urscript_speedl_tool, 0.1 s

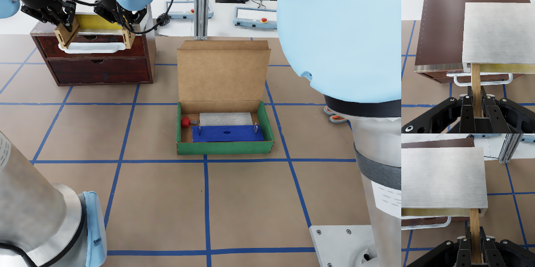R -193 323 667, -1 86 50, 100 0 1, 15. L -367 324 660, 0 87 50, 100 0 0, 15. Camera 577, 2 76 65, 100 -2 0

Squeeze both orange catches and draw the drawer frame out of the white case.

speedl(in_tool([-0.017, 0.002, -0.014, 0.00, 0.00, 0.00]), a=5) # right
rq_move(255) # right
speedl(in_tool([0.000, 0.000, 0.000, 0.00, 0.00, 0.00]), a=5) # left
rq_move(255) # left
